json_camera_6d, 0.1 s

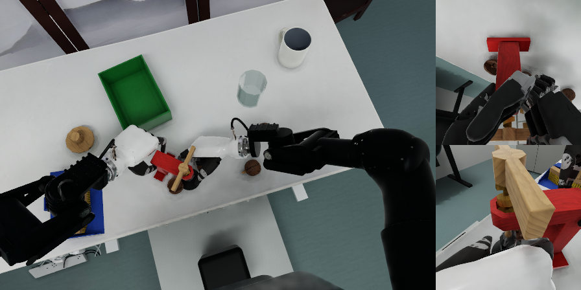R -79 83 772, -50 82 29, -82 -55 16, 48, tips -18 131 188, -13 188 188, -25 143 149, -46 147 143, -68 151 138. L -147 37 731, 45 44 78, 43 -87 25, 36, tips 44 114 189, 44 188 193, 49 130 148, 69 135 140, 89 138 129. Camera 810, 0 -27 -96
{"right": {"position": [-0.079, 0.083, 0.772], "rotation": [-0.285, 0.157, -0.946, -0.820, -0.551, 0.155], "gripper": 0.048, "thumb": [-0.018, 0.131, 0.188], "index": [-0.013, 0.188, 0.188], "middle": [-0.025, 0.143, 0.149], "ring": [-0.046, 0.147, 0.143], "little": [-0.068, 0.151, 0.138]}, "left": {"position": [-0.147, 0.037, 0.731], "rotation": [-0.784, -0.224, 0.579, 0.430, -0.869, 0.245], "gripper": 0.036, "thumb": [0.044, 0.114, 0.189], "index": [0.044, 0.188, 0.193], "middle": [0.049, 0.130, 0.148], "ring": [0.069, 0.135, 0.140], "little": [0.089, 0.138, 0.129]}}

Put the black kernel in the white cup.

{"right": {"position": [-0.079, 0.083, 0.771], "rotation": [-0.286, 0.156, -0.945, -0.818, -0.554, 0.156], "gripper": 0.007, "thumb": [-0.018, 0.139, 0.185], "index": [-0.014, 0.179, 0.189], "middle": [-0.025, 0.143, 0.149], "ring": [-0.046, 0.147, 0.143], "little": [-0.068, 0.151, 0.138]}, "left": {"position": [-0.147, 0.037, 0.731], "rotation": [-0.783, -0.225, 0.580, 0.430, -0.869, 0.245], "gripper": 0.017, "thumb": [0.044, 0.114, 0.189], "index": [0.044, 0.187, 0.193], "middle": [0.049, 0.130, 0.148], "ring": [0.069, 0.135, 0.140], "little": [0.089, 0.138, 0.129]}}
